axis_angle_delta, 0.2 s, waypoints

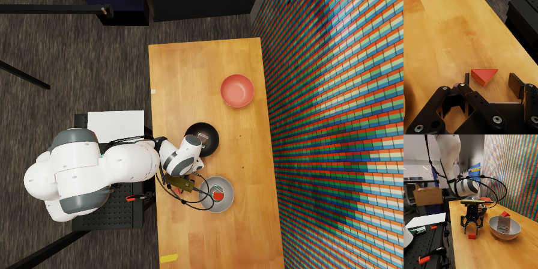R 384 -46 23, -27 -64 -72, -93 38 1, 64. Camera 502 87 1246, 0 11 -99, 100 1 1

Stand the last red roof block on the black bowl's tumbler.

position: 0.5 -0.8 -0.4; rotation: -0.77 -0.13 0.63 1.6; gripper: 6.4
